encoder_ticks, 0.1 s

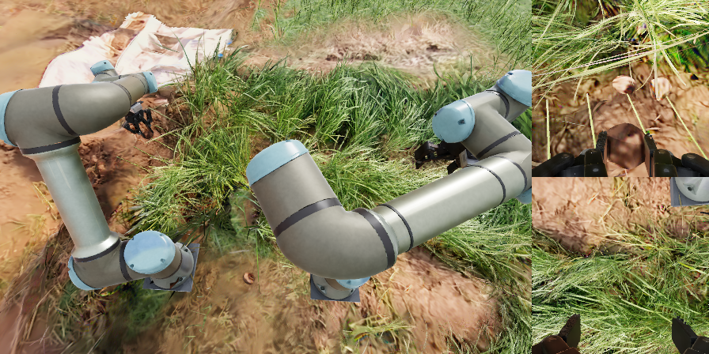R joints 27 -112 112 -91 -90 -57, 270 -517 479, 0 -1 -100, 9 100 -1, 87. L joints 106 -49 83 -106 -101 -40, 567 526 174, -25 -26 -93, -84 54 7, 36. Camera -152 -41 1142, 48 1 -88, 6 -100 1
2356,771,3321,1016,1020,1396,87,3254,1485,2994,845,898,1597,36

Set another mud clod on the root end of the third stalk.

2356,771,3321,1016,1020,1396,88,3213,1546,2963,809,880,1560,0
